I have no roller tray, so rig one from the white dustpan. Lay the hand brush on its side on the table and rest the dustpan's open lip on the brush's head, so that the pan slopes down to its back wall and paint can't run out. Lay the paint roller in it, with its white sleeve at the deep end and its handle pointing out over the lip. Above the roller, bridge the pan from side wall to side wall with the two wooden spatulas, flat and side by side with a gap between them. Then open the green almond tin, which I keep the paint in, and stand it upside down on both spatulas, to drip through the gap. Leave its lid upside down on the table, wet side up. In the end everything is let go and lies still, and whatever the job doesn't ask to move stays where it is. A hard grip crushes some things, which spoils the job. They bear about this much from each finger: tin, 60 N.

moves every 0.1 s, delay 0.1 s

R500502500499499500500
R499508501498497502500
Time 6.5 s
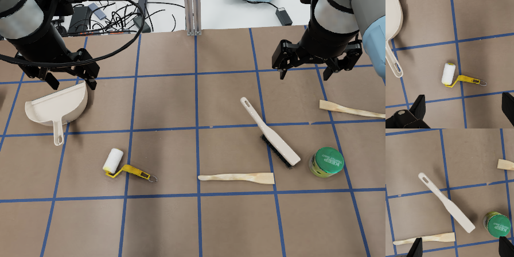C565 R555615336505600507599496491088 L428614332504600494600496494088

R499517503495493504500
R498528505493489506500
R498539507490485509500
R497549508488481512500
R497557508487478516500
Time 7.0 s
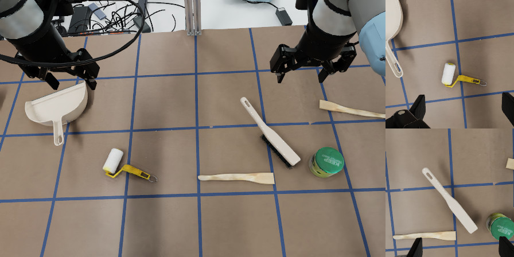C565 R554623337499600500600501501088 L428614332504600494600496494088

R497563509486476519500
R497567508487474523500
R497569508488473526500
R497569508490474529500
R497568508492475531500
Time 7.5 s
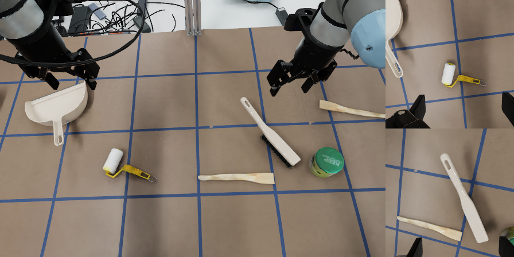C565 R553642340479596484593525525088 L428614332504600494600496494088

R498565508495477533500
R498561509498479534500
R499557509501481534500
R500551509503484532500
R501546509504487530500
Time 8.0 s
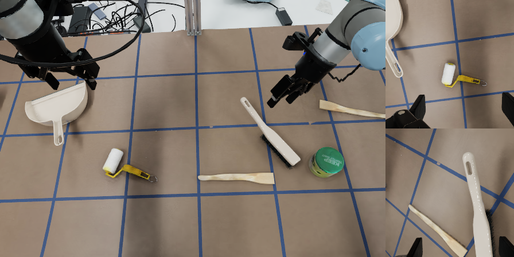C565 R552661343453584472571555544088 L428614332504600494600496494088

R502540508505490527500
R502533507506493523500
R502526506505495519500
R502519505504497514500
R501512503503498509500
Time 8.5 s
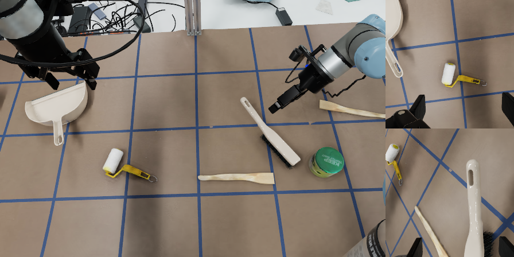C565 R553671345436571471552568552088 L428614332504600494600496494088

R501507502502499505500
R500504501
R500502500
hold
hold
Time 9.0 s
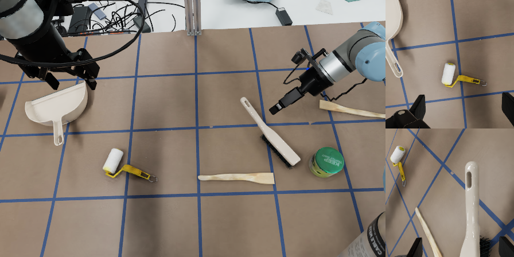C565 R553673345433569472548569554088 L428614332504600494600496494088

hold
hold
R494518498
R481549492
R474564488
R476556489
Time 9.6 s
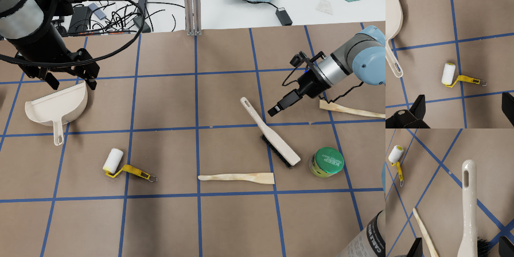C565 R551679345433569472548569554088 L428614332504600494600496494088

R482540491
R489523495
R494511497
R497505499
R498502499
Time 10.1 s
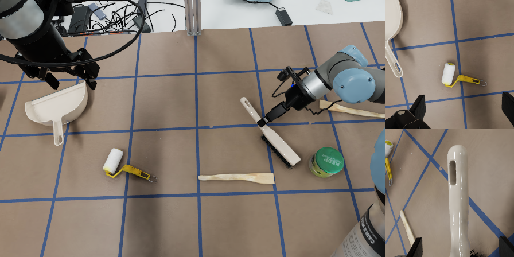C565 R547689342433569472548569554088 L428614332504600494600496494088

hold
hold
hold
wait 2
R501499500500499500460
R501499500500499500460
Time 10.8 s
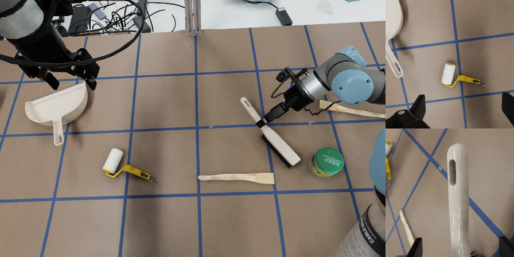C565 R546689342433569471548569554088 L428614332504600494600496494088

R501499500500499500460
hold
R500500501500500500460
R500500501500500500460
R500500500500500500460
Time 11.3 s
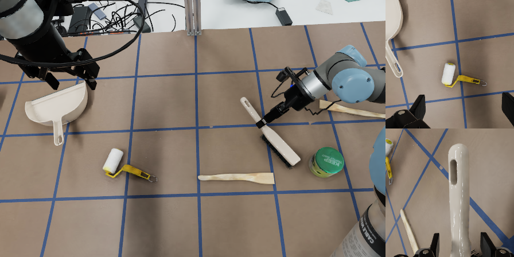C565 R547689342433569471548569554046 L428614332504600494600496494088

R500500500500500500460
R500496500500500500460
R500492500500500500466
R500487500500500500475
R500483500500500500475
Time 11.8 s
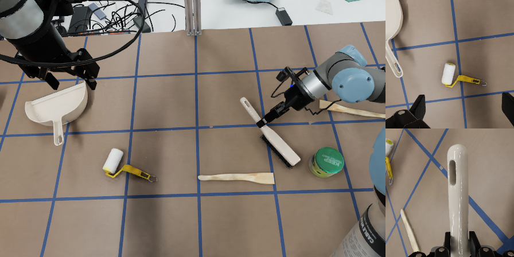C565 R547688342433569471548569554025 L428614332504600494600496494088

R500481500500500500475
R500480500
R500485500
R500489501
R500493501
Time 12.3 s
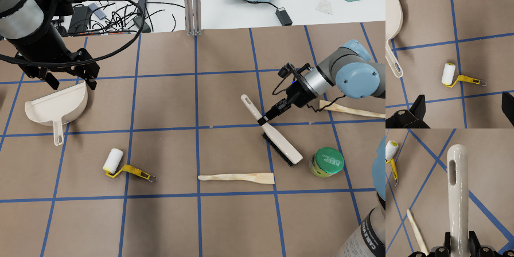C565 R547684342433568471548570554025 L428614332504600494600496494088

R500496501
R500497500
R500498500
hold
hold
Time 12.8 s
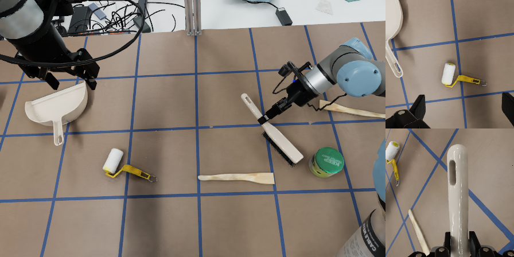C565 R547683342433569471548569554025 L428614332504600494600496494088

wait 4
R499502501500500498490
R498505504500498492490
R496508511501495483490
R494510522503494473490
R491509536506494463490
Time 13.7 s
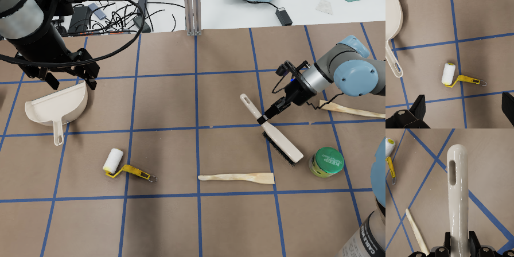C565 R546684344443576469554563556025 L428614332504600494600496494088

R486504551510496456490
R480494565516499451490
R472481578523504450490
R464466585530508453490
R456454585534512459490
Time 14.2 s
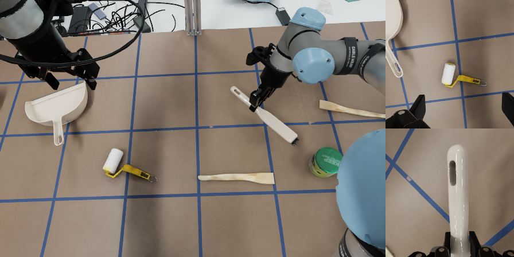C565 R541683360483597481573525563025 L428614332504600494600496494088

R452446578535513466490
R453445565533513474490
R461454548526510482490
R473468531518507490490
R483481519511504495490
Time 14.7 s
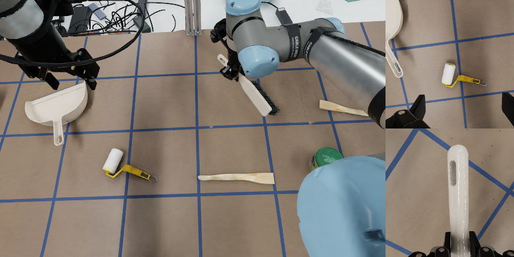C565 R528669380513598513581482555025 L428614332504600494600496494088

R491490510506502498490
R495496506503501499490
R498498503
R499500502
hold
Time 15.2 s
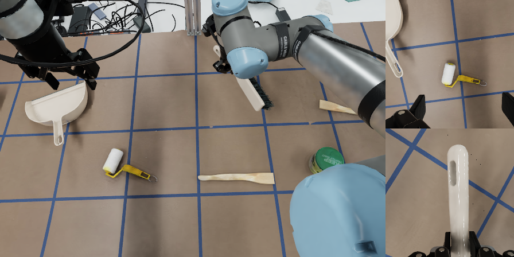C565 R526666382515597518582478553025 L428614332504600494600496494088

hold
R499506505500501497490
R496521517503502490490
R491540532506504482490
R484557544511506473490
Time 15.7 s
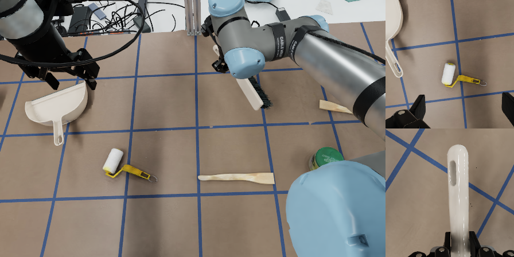C565 R525669385520596519581473552025 L428614332504600494600496494088

R477567549515507469490
R473567546517506468490
R475556535515505474490
R481539522511503482490
R488523512507501489490
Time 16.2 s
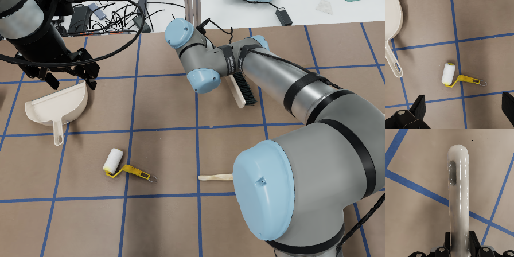C565 R519687398548582530572443540025 L428614332504600494600496494088

R494512506503501494490
R497506503501500497490
R499503501
hold
hold
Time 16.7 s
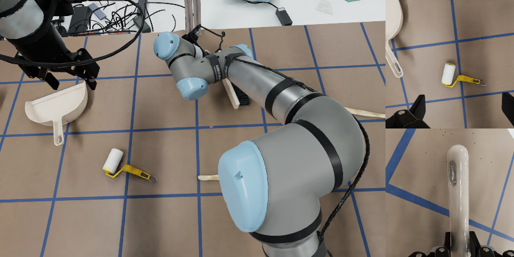C565 R517690400552579533569438538025 L428614332504600494600496494088

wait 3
R500507500
R500521500
R500528500
R500526500
R500519499
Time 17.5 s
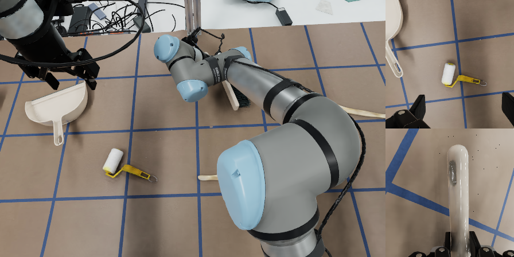C565 R517695400552579532569438539025 L428614332504600494600496494088

R500511500
R500506500
R500503500
hold
hold
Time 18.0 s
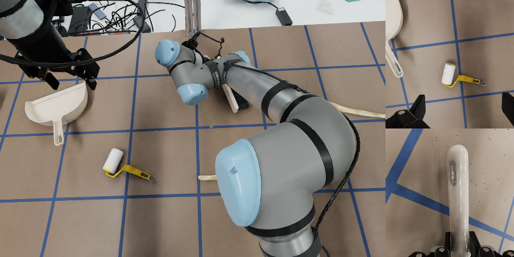C565 R517697400552579532569438539025 L428614332504600494600496494088

hold
hold
R500500500501500500520
R500500500501500500520
R500494500500500500520
R500489500500500500520
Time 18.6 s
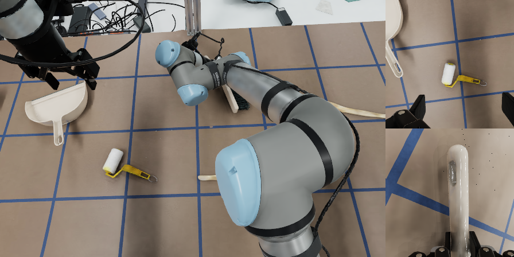C565 R517698400552579533569438538025 L428614332504600494600496494088

R500483500500500500520
R500478500500500500506
R500475501
R499474501
R499474501
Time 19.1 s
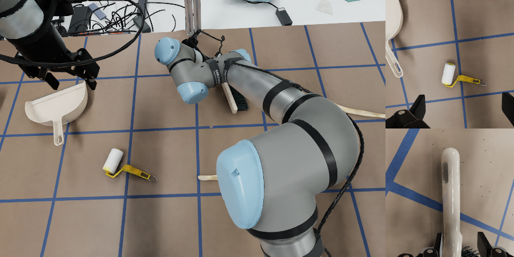C565 R517693399552579532569438539045 L428614332504600494600496494088

R499474501
R499474501
R499474501
R499473501
R499473501
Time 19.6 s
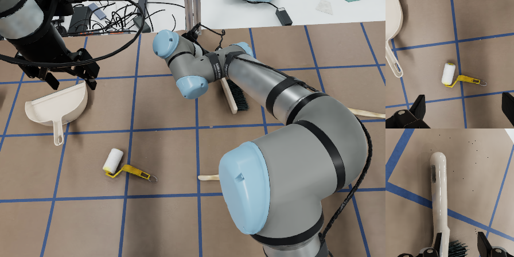C565 R517687400552579532569438538045 L428614332504600494600496494088

R500473500
R500474500
R500474500
R499474501
R499479501
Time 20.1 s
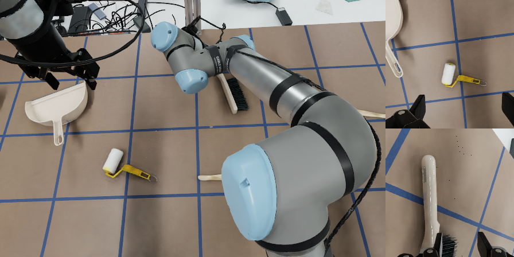C565 R517680399552579532569438538045 L428614332504600494600496494088

R499484501
R499489501
R499492501
R500495501
R500497500
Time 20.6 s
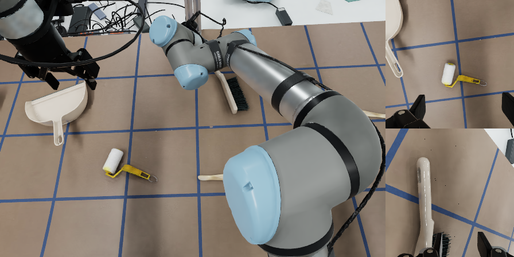C565 R517676400552579533569438538045 L428614332504600494600496494088

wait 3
R500502500
R500502500
R500502500
R500502500
R500502500
R500502500
R504503500500502501500
R515504501501506503500
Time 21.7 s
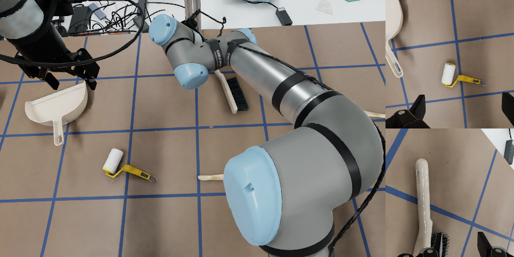C565 R517676400552579533569438538045 L428614332504600494600496494088

R532507502502512506500
R553510503504520510500
R574511503506528514500
R593513501508536517500
R610515496509544519500
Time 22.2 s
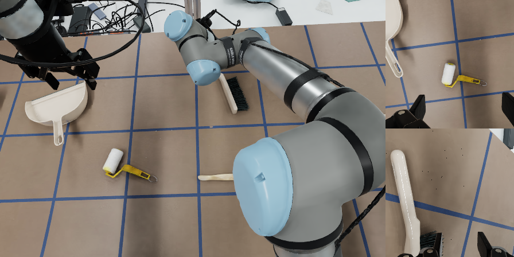C565 R534680401550583524582446519045 L428614332504600494600496494088

R623517490511551521500
R633518482512557523500
R604513484510545518500
R607513477510549518500
R609513470510553518500
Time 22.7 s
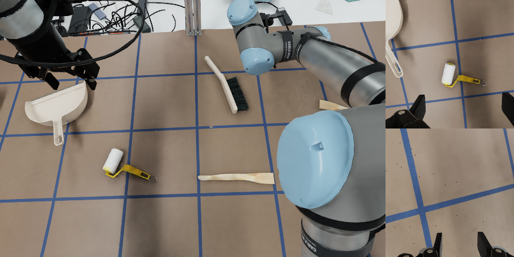C565 R569686396540591510588464469045 L428614332504600494600496494088

R618514461511560520500
R593511467509549516500
R594510461509553516500
R592510456509555516500
R596509448510560517500
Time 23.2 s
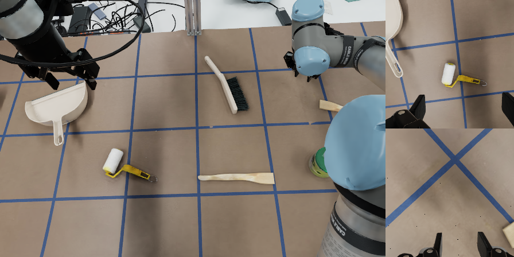C565 R596690387527596500566482427045 L428614332504600494600496494088

R595509443510563517500
R589507441509563516500
R579505443508560515500
R567504447507554514500
R555502454506547512500
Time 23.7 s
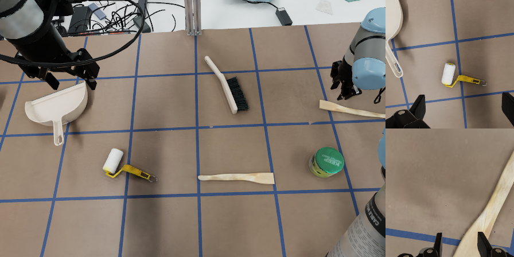C565 R623693370509600497510496401045 L428614332504600494600496494088

R542501462504538510500
R530500473503528507500
R519499483502518504500
R511498490501510502500
R506498495501505501500
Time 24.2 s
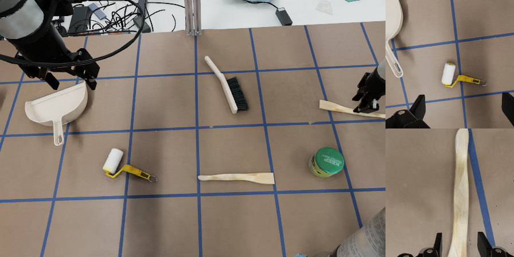C565 R634694361501600499478499402045 L428614332504600494600496494088

R503497498
R502497499
R501497500
R501498500
hold
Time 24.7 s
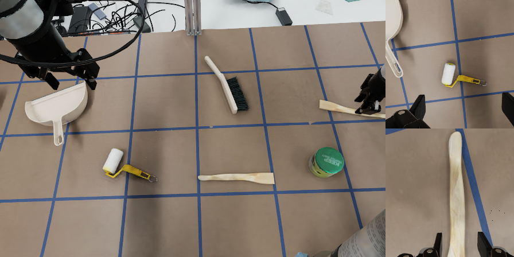C565 R634693360500600500476500403045 L428614332504600494600496494088

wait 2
L489513508499497500500
L460547525497489501500
L419593541494479501500
L424588537495480501500
L393622537493472502500
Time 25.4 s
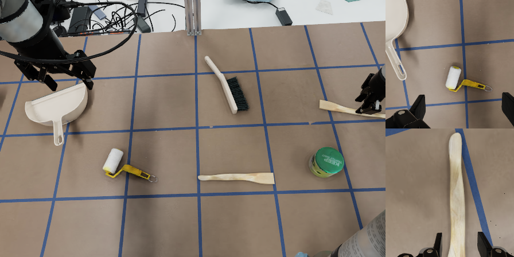C565 R634693360500600500476500403045 L417627338504600492600496504088

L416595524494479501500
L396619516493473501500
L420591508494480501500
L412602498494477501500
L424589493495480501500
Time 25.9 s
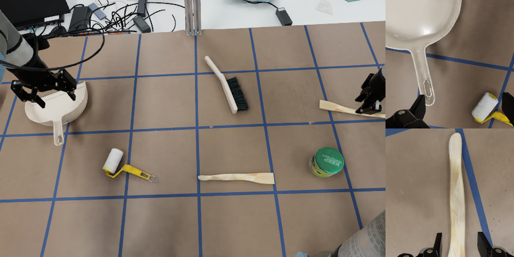C565 R634693360500600500476500403045 L387661344506599486595499530088

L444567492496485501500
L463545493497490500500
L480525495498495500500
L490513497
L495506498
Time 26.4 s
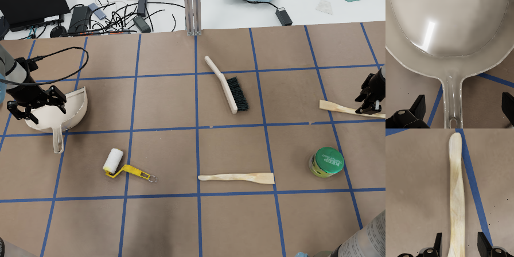C565 R634693360500600500476500403045 L376674343507598484592500540088

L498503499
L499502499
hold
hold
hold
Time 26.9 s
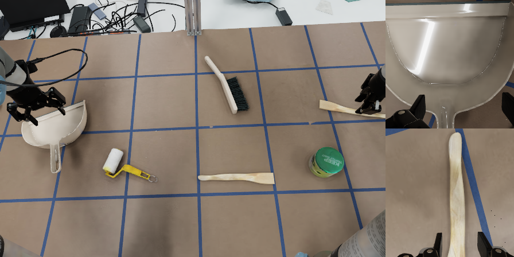C565 R634693360500600500476500403045 L375675342507598484592500540088

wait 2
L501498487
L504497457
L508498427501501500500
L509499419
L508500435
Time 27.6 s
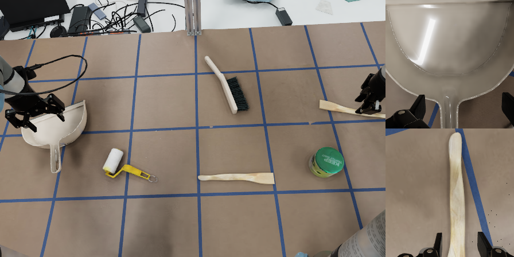C565 R634693360500600500476500403045 L377675329507598484592500540088

L506500456
L504500476
L502500488
L501499495
L500499498
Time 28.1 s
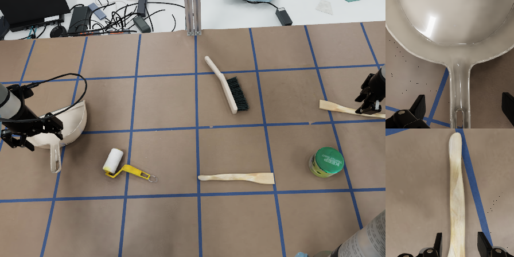C565 R634693360500600500476500403045 L378675321507598484592500539088

hold
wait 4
L499512501
L499532501
L499543501
L500539499
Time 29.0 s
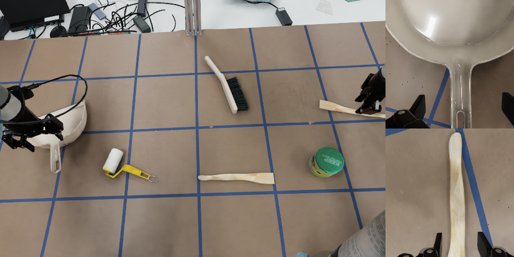C565 R634693360500600500476500403045 L378680321507599485592500539088

L500528499
L501517499
L501509499
L501505499
L501503499
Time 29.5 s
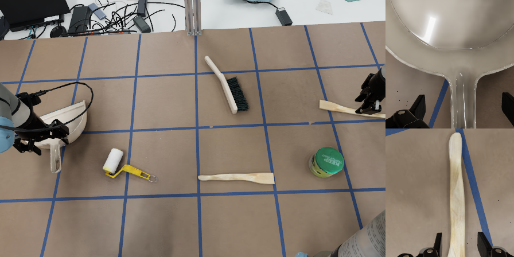C565 R634693360500600500476500403045 L378685321507599485592500539088

L501502499
hold
hold
hold
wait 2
L500500500500500500460
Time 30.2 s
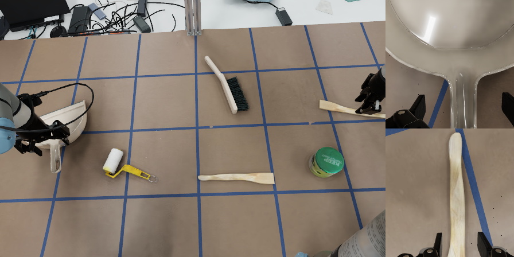C565 R634693360500600500476500403045 L378686320507599484592500539088

L500499500500500500460
L500499500500500500460
hold
L500499500500500500460
L499499501500500500460
